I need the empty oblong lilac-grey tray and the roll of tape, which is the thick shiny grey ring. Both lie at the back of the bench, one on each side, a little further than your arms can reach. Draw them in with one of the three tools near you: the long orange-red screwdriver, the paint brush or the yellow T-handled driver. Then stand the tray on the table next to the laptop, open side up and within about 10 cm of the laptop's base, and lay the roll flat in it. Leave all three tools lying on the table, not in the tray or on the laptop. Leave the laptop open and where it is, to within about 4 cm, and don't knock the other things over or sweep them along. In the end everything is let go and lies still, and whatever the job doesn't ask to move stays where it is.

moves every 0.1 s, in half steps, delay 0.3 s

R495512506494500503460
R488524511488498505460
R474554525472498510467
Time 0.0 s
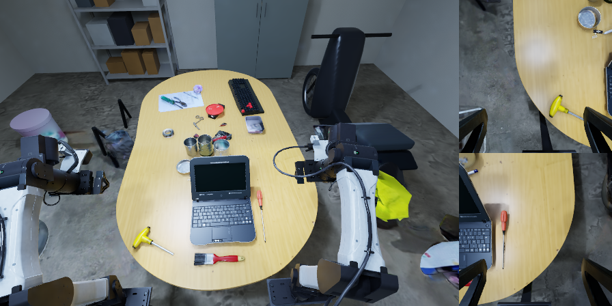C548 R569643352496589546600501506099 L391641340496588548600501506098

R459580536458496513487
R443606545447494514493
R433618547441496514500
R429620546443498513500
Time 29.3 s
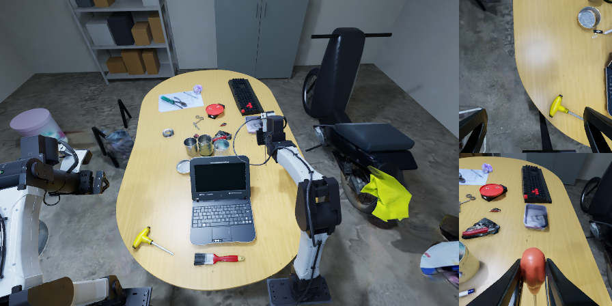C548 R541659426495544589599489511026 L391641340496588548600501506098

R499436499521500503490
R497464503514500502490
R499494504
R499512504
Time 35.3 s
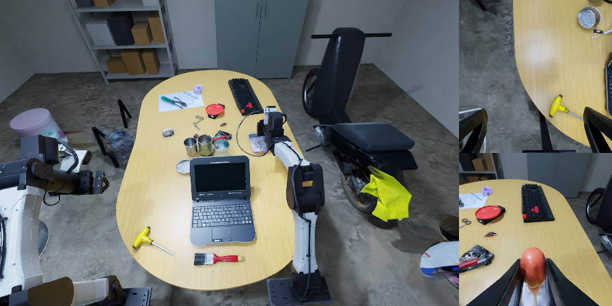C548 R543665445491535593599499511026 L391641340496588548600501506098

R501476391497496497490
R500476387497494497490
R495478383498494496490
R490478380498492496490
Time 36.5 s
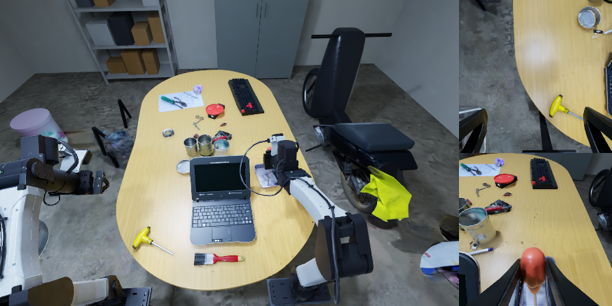C548 R543664393486546588598496518026 L391641340496588548600501506098

R488516370488486495490
R488518376488484495490
R490522380487484494490
R490526391488484495490
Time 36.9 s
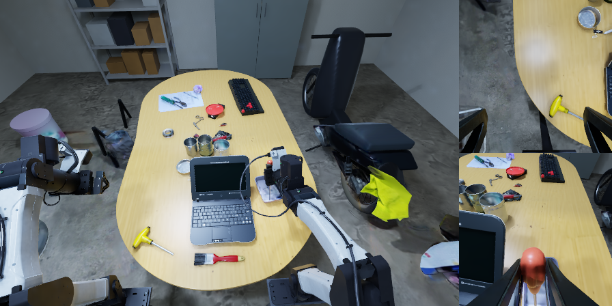C548 R541663374481548586597494524026 L391641340496588548600501506098

R489528401488484495490
R492526425488488495490
R494520444488490495490
R497506468491494495490
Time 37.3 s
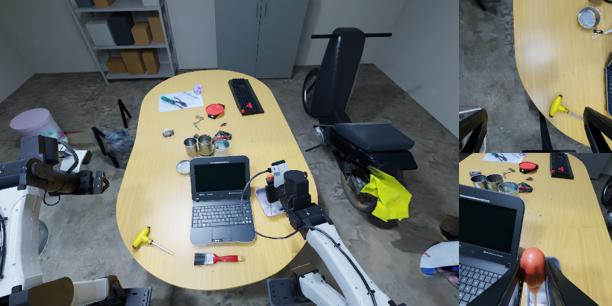C548 R539662358476549584595493532026 L391641340496588548600501506098

R500488482493496496490
R501462493
R501440501
R501446501
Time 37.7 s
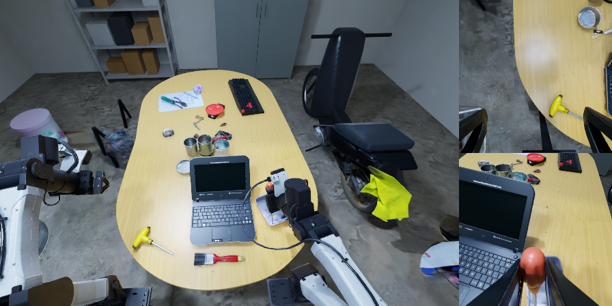C548 R538664352474554580593493535026 L391641340496588548600501506098

R500462497501498501490
R501484493
R502492491
R501494493
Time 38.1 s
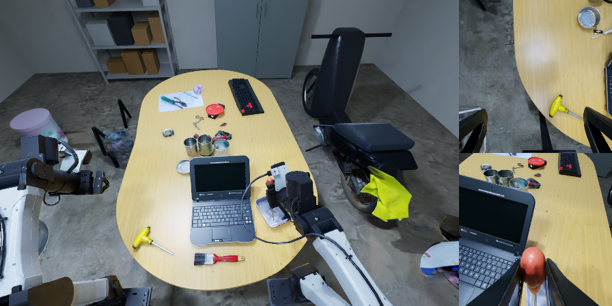C548 R537655353473553581593492536026 L391641340496588548600501506098

R503490494
R501488496
R501488496
R501488496
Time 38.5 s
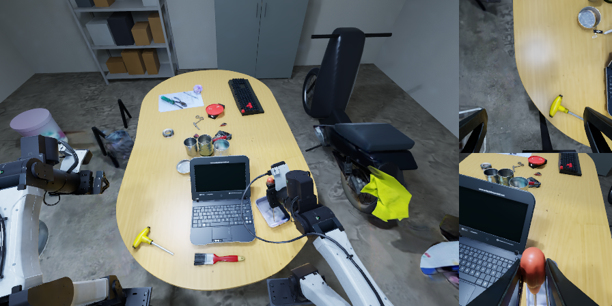C548 R537656353473554580593492536026 L391641340496588548600501506098

R501490499
R503492497
R501494499
hold
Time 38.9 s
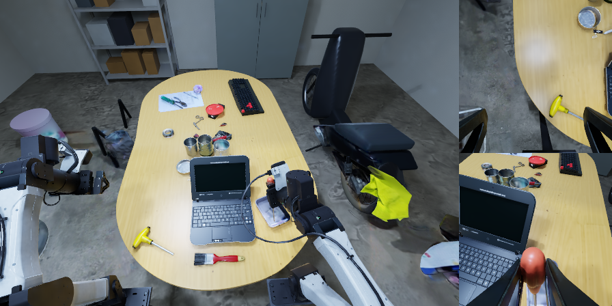C548 R537655352473554580593493537026 L391641340496588548600501506098

hold
hold
hold
R490500502500494492490
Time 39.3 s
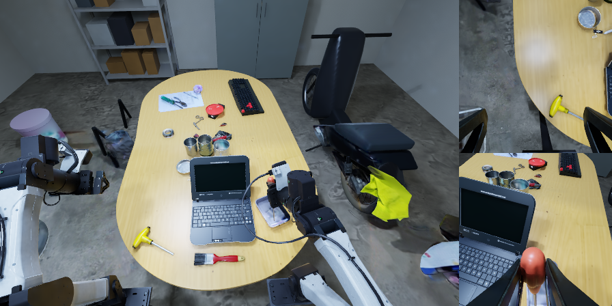C548 R537654352473553580593493536026 L391641340496588548600501506098

R482500502499488486490
R456496506499472472490
R434500508498458460490
R407500505499444450490
R393504503500436446490
R383510492504430442490
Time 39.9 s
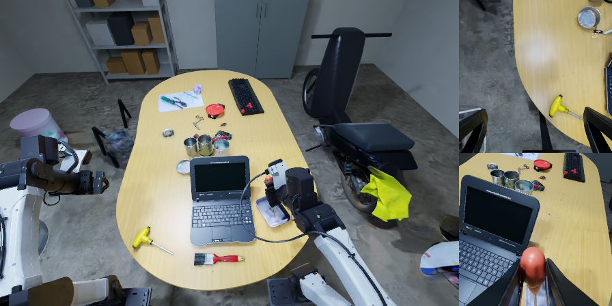C548 R532651353468554578587484547026 L391641340496588548600501506098

R385506485508428443490
R381508476514426445490
R381512471516426447490
R382520461519426447490
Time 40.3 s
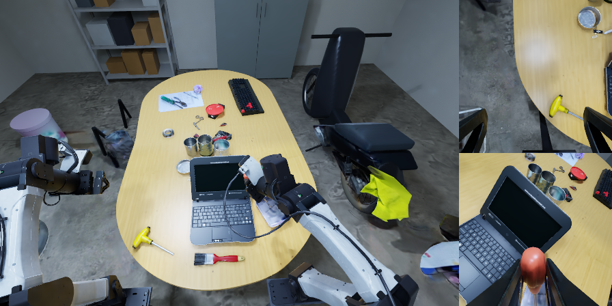C548 R512650353456563564558465574026 L391641340496588548600501506098

R380524454521424447490
R384528446523424448490
R385534442524424449490
R391542436526424448490
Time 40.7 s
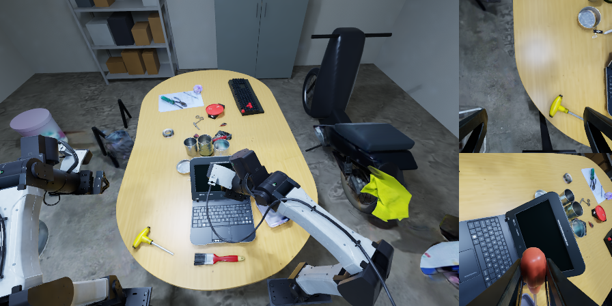C548 R491649348448568551515449585026 L391641340496588548600501506098

R393548433527424449490
R399560430528424448490
R404570430528424448490
R414586434528424442490
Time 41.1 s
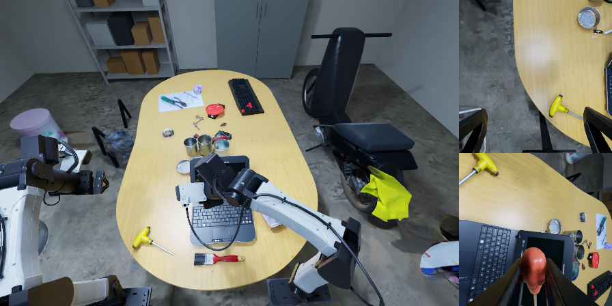C548 R470650338444574538469440574026 L391641340496588548600501506098

R422598437530424440490
R437620451526428435490
R451640461525430431490
R474660484522438425490
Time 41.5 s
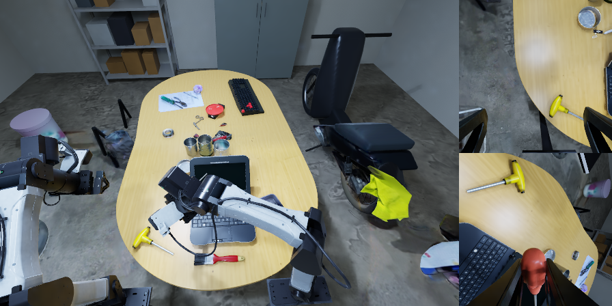C548 R451658328448581527432442545026 L391641340496588548600501506098

R492672500519444423490
R518676519513456423490
R534674531508464426490
R547662532504474436490
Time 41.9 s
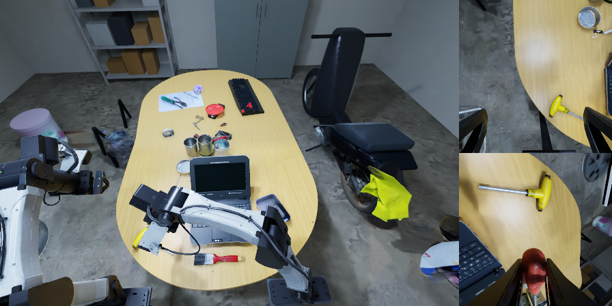C548 R440677325465591522409462513026 L391641340496588548600501506098

R550648531500482446490
R548622524501490460490
R543602515500494470490
R538578502499496477490
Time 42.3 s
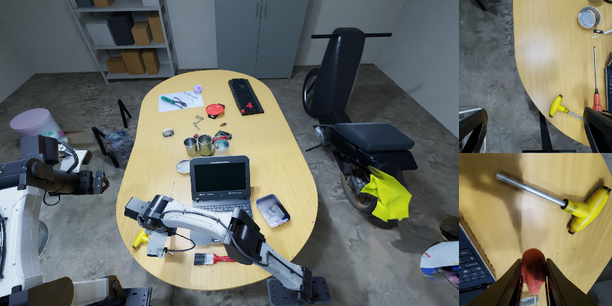C548 R440701329486597521401486497026 L391641340496588548600501506098

R535568494498498479490
R534556495498498479490
R535550494498500479490
R536550492498500479536
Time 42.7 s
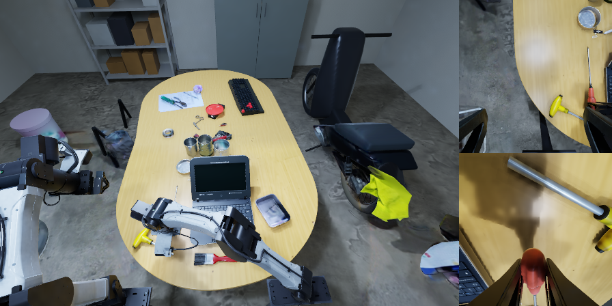C548 R442709331490597521401491495026 L391641340496588548600501506098

R538550494498500479536
R539550492496500478529
R541550491497500476500
R538544491496500478500
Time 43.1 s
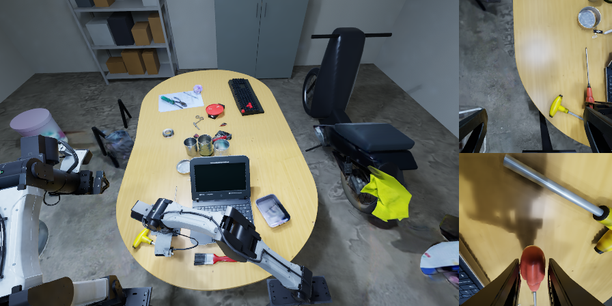C548 R441709332488597522401489495059 L391641340496588548600501506098

R532534491496500483500
R519518493497500489500
R511504497
hold
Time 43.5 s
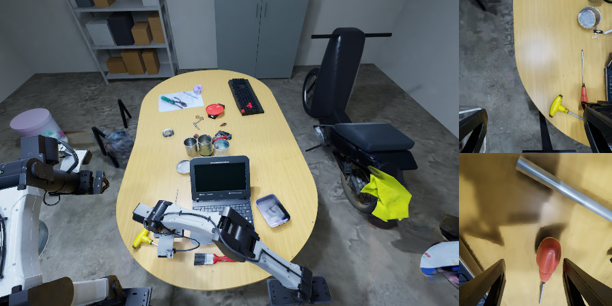C548 R445714331496598521400497495060 L391641340496588548600501506098

R497492500
R497490500
R497476497
R500460497500500500500
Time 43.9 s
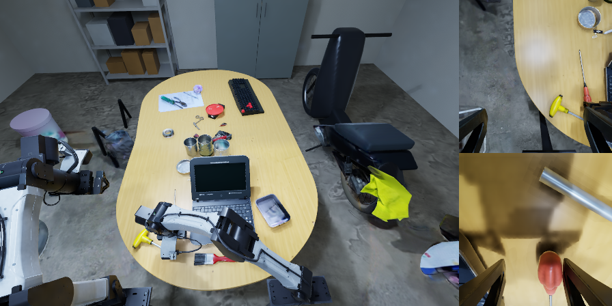C548 R447716330500598520400501495060 L391641340496588548600501506098

R501430496499502501500
R500404494
R517392496496518507500 L501504501500498500500
R534386498492530509500 L503508500499496501500
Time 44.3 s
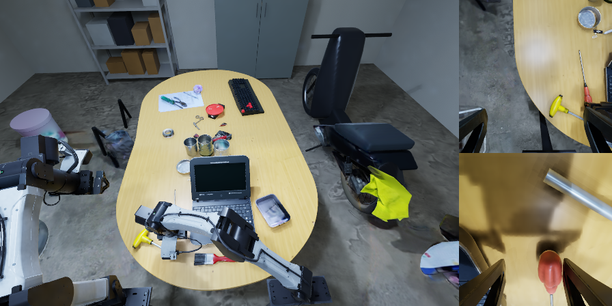C548 R447714330501598520400502495060 L391641340496588548600501506098

R566378508487552515500 L518530500493492502462
R585354523484570526500 L534550501490490502462
R606340529485582535500 L559576497489488506479
R618342528484588539500 L572590495491486510500
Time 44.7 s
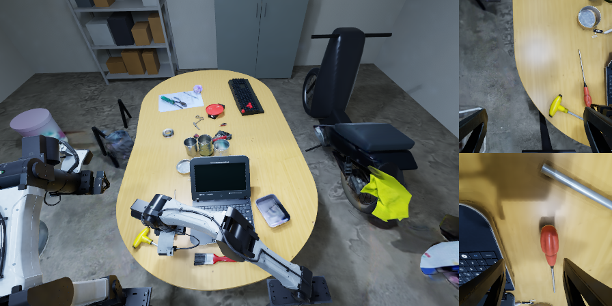C548 R449704331503598518400502502060 L391642340496588547600501506090

R620362519484588542500 L582600493498484514500
R615380513482588543500 L579600496505480518500
R612392507487584545500 L581598497516478518500
R605394506490582547500 L581596500528476517500
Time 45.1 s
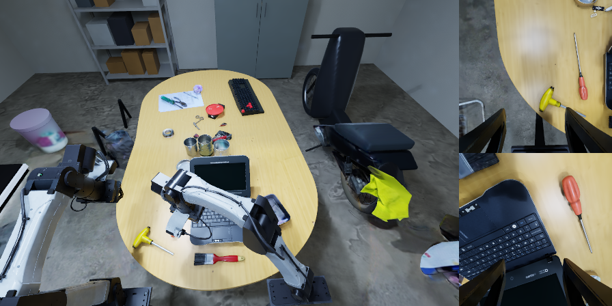C548 R471680338496599513412491546060 L407659338495593536600504502061

R594406501497572545500 L585592498542476511500
R581414500501562544500 L588588498553476504500
R554436497503546538500 L590580493562480491500
R534450498503534532500 L591574488567482482500
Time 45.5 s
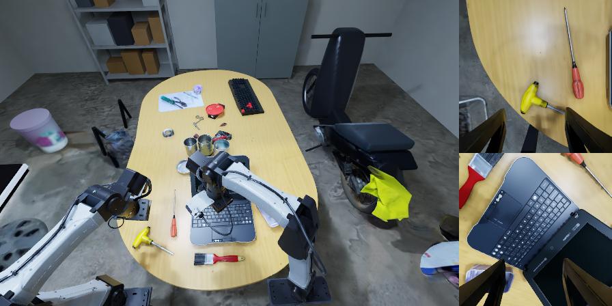C548 R492667341486598512440482578060 L424679333486591538599515501061

R510466498504520525500 L580560486564484474500
R496474499504512520500 L571548484559486467500
R489476501505506518500 L550532489547488469500
R487476499505504518500 L531522493536490476500
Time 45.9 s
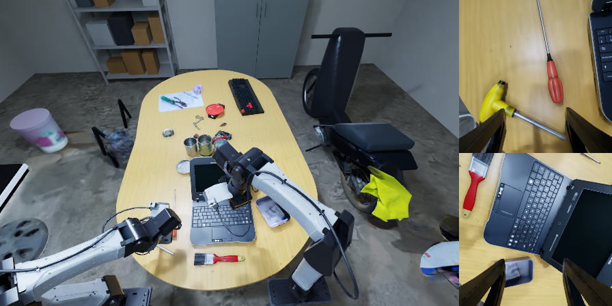C548 R503661340480597516459477588060 L440696324489581558599513500061

R487476499505504518500 L516506503526490483500
R487474499507504517500 L505498507519490491500
R489472501507504517500 L496496510513492498500
R492474500505502515500 L490498508510494501500
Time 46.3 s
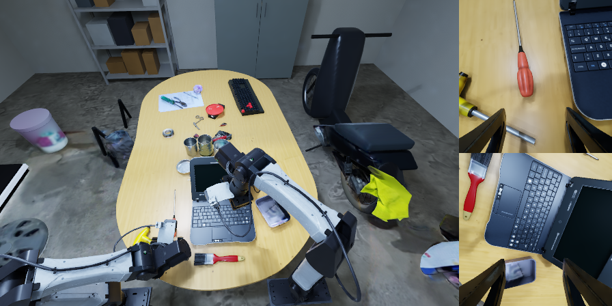C548 R503661340479597516461477589060 L448702321499571570600500501061

R493484499502500510500 L486500506507494504500
R494494500 L485502505506494505500
R496502502 L483502504507494507500
R497504503 L486502504505496507500
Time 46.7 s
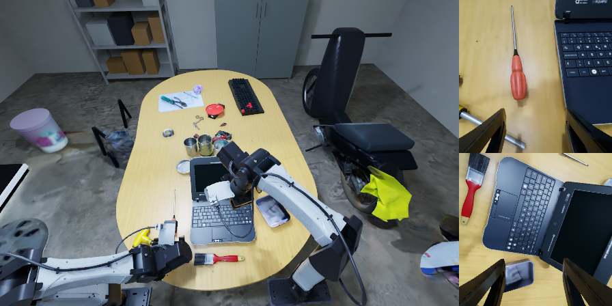C548 R502658340473594519464472589060 L449702321500569572600496503061

R499504501 L490502502503498506500
R499504501 L496498502
R500504503
hold
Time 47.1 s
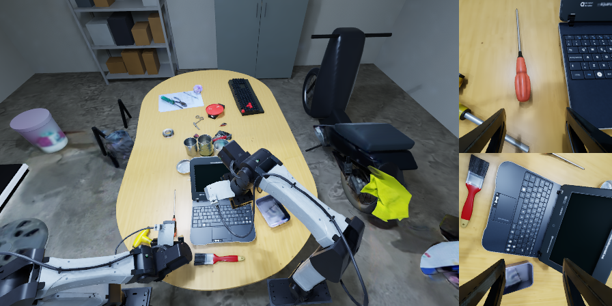C548 R502657340472594519464472589060 L448702322498567574600498505061

hold
hold
L499506504
L499512513499498499500
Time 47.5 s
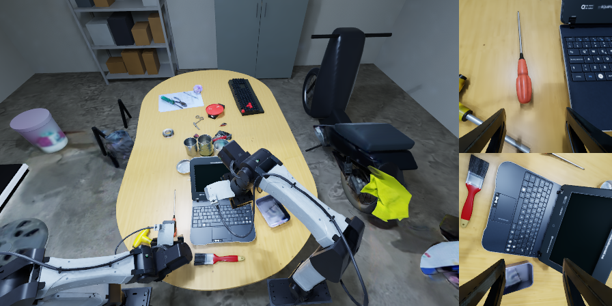C548 R502657340472594519464472589060 L447702322497567574600498506061

L497526530500494497500
L494538546501490496500
L491548554501490496500
L493550558501492493500
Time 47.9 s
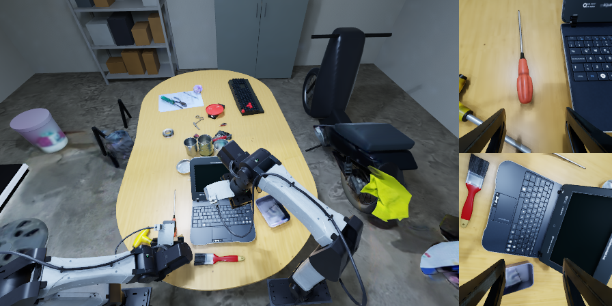C548 R502658340472594518464472589060 L447703323496567574600499507061

L501542550501496490500
L508534542502500489500
L517520529502504489500
L518512519501504490500
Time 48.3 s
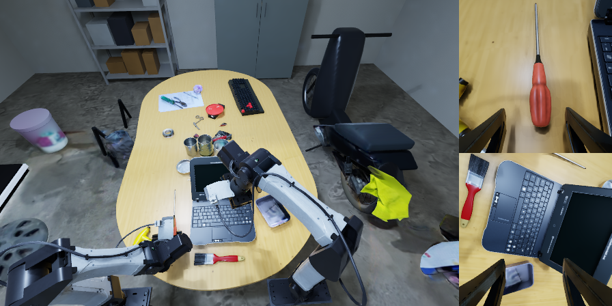C548 R502658340472594518464472589060 L440713331485567573598504517061

L518504513501504490500
L515502508501504493500
L513500506500504494460
L510502504500504494460
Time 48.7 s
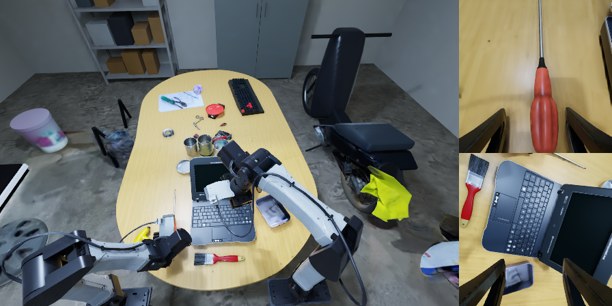C548 R502658340472594518464472589060 L440715334486567573598502518061

L509502502498504496460
L509502502498504496474
L509502502498502496474
L506502503498502496474
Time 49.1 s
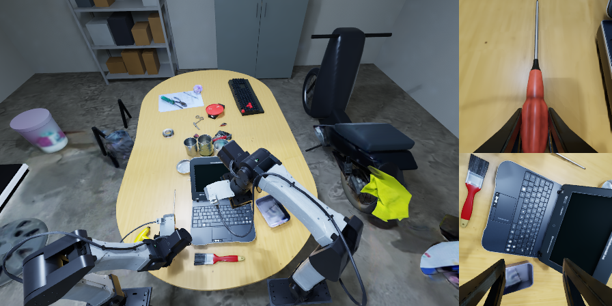C548 R502658340472594518464472589060 L441715334487566574599501517027

L501496499496502499490
L498490496
L497470503494496497490
L498450511495492493490
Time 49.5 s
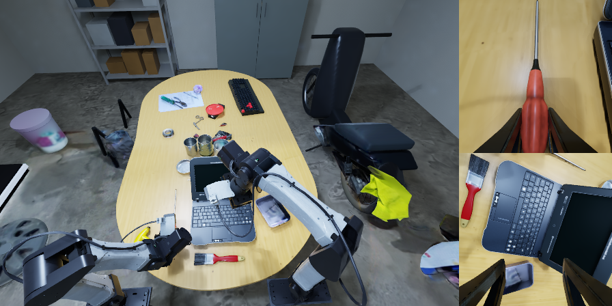C548 R502658340472594518464472589060 L442715335488566574599499516026

L499430545498476479490
L500416575501464469490
L492420611505450456490
L484432631506442449490
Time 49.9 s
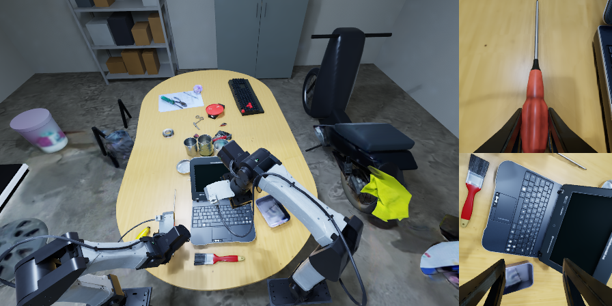C548 R502658340472594518464472589060 L441711337488569572598497519026

L475450641506442446490
L476456646507444442490
L478452647512450436490
L482446651516452434490
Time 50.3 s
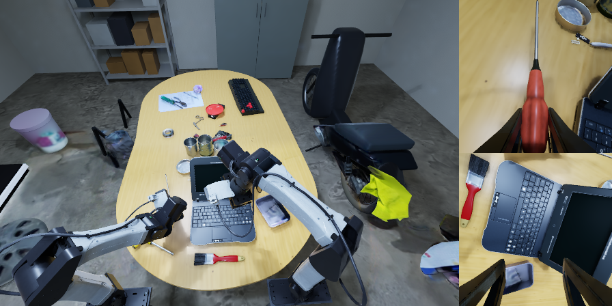C548 R502658340472594518464472589060 L438700358483570569585475546026

L482444654519456431490
L485444657523460429490
L485444657525464428490
L485442657527468425490
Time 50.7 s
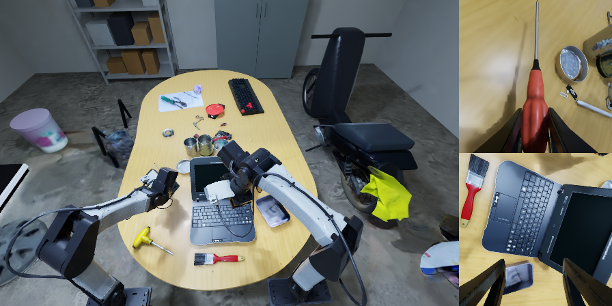C548 R502658340472594518464472589060 L432695382485571569558450564026

L488434662531472423490
L489428665534476420490
L490424663536480422490
L490422661537484420490
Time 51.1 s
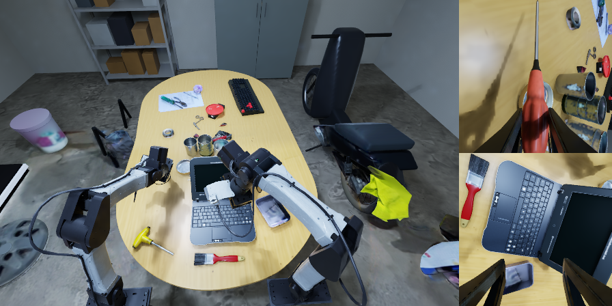C548 R502658340472594518464472589060 L426690406494568573525430567026

L489422646536488425490
L490424634536492430490
L493430604530496443490
L497434581527498455490
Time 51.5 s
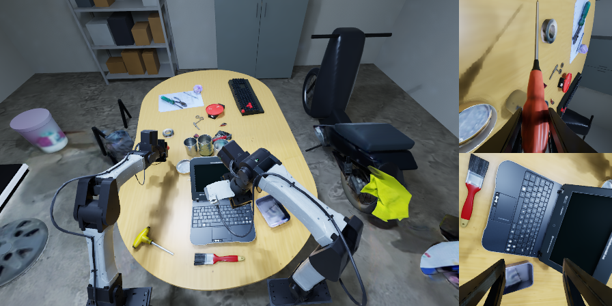C548 R502658340472594518464472589060 L421685428506558581494419559026

L504444552522500469490
L508448536519500479490
L510454525516502485490
L508456521515502489490
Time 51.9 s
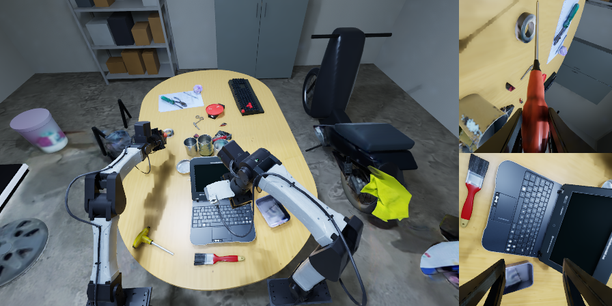C548 R502658340472594518464472589060 L417681443514547587471418550026

L505458518514500494490
L502460518514500494490
L502460518512500495490
L501462517512500495490
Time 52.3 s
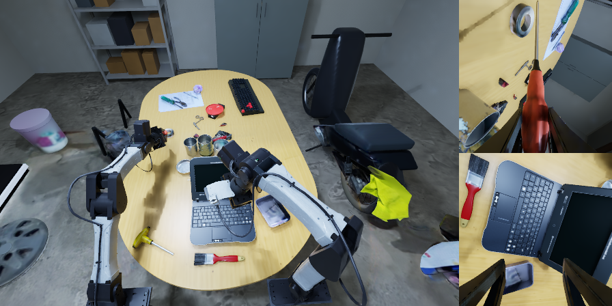C548 R502658340472594518464472589060 L418680445517545588466419548026

L501468514511500497490
L502480507508500497490
L502490504
L501496501
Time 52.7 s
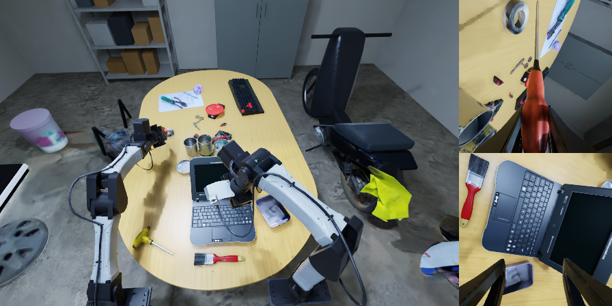C548 R502658340472594518464472589060 L418676447518541589465418545026

hold
hold
hold
hold
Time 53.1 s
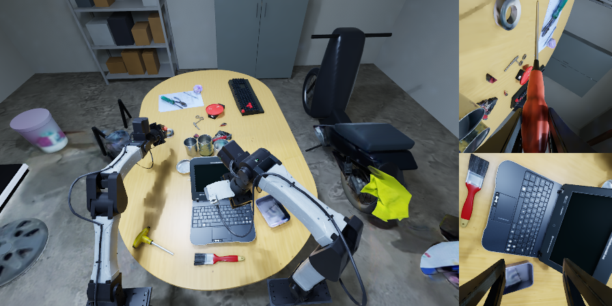C548 R502658340472594518464472589060 L418675447519539590464417543026

L507506495493506496490
L515512492487512491490
L518514495482516484490
L519520493475518480490
L513534498476516481490
L508548500477512484490
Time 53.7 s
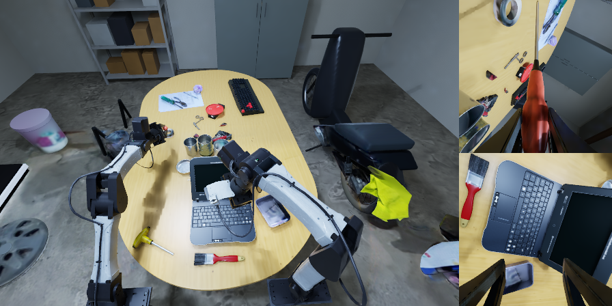C548 R502658340472594518464472589060 L420674448523539589463419546026

L507562498480508490490
L507570498484506494490
L507558493484502497490
L504542490487500499490
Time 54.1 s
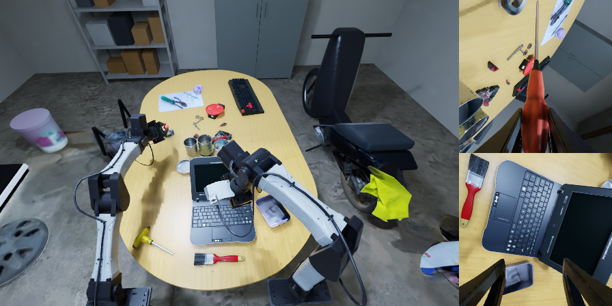C548 R502658340472594518464472589060 L420676450532542585460425552026

L500524479486498501490
L498518466482496502490
L499510445473494503490
L501486428471492506490
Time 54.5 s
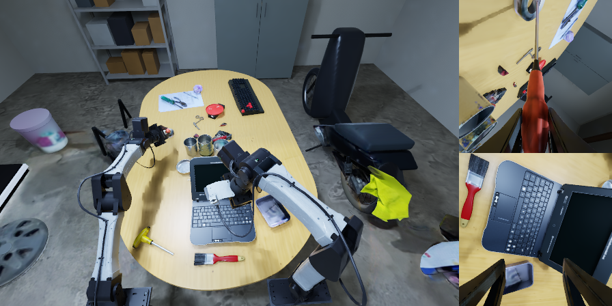C548 R502658340472594518464472589060 L420682450533545583460427555026

L505478408462492506490
L512478397458492508490
L519480393457494512490
L528484388457494512490
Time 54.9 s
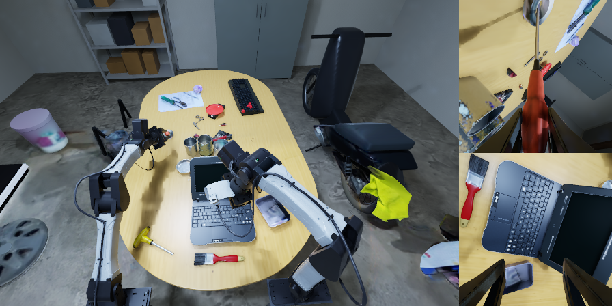C548 R502658340472594518464472589060 L420682444530552580460431561026

L532484384455498514490
L532486381457500515490
L528486377460504515490
L525488374464508516490
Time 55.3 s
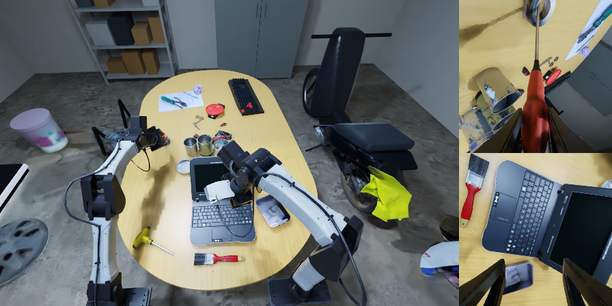C548 R502658340472594518464472589060 L422679432526565571461439570026

L521492366467512516490
L520494364470514516490
L520496364472518516490
L520496364472520516490
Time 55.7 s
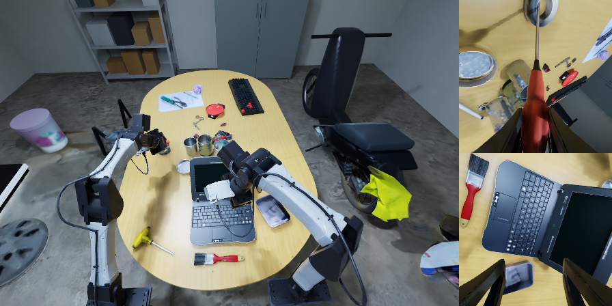C548 R502658340472594518464472589060 L426676419524576561466448578026

L521498366474522517490
L523498364475522515490
L524498363475524515490
L524498363475524515490
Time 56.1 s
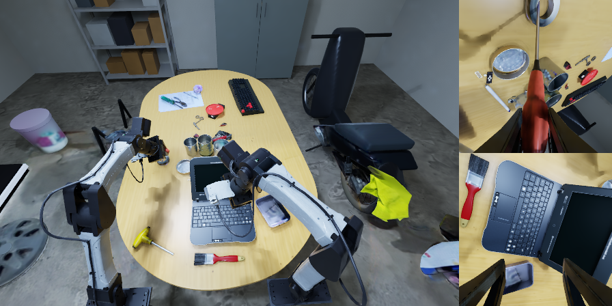C548 R502658340472594518464472589060 L430675404525582552475454585026

L524498363475526515490
L523500361475526515490
L521502360472528516490
L521504360472528516490
